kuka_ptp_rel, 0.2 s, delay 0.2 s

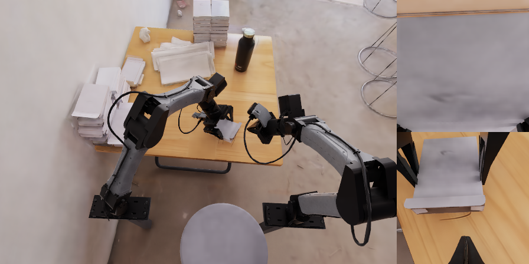R joints 13 78 45 -26 -31 -38, 288 -156 118, 32 60 -73, 87 -49 -3, 0. L joints -39 133 108 -56 36 -103, 314 -67 68, -26 -54 -80, 88 -47 3, 86. Camera -143 26 867, 48 2 -88, 4 -100 0

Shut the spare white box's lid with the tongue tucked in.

R: PTP_REL {A1 -0.99, A2 0.28, A3 -0.62, A4 0.65, A5 -0.82, A6 -0.58}
L: PTP_REL {A1 -0.73, A2 1.08, A3 1.60, A4 -0.10, A5 -0.84, A6 -0.46}
L: GRIP(83.7)
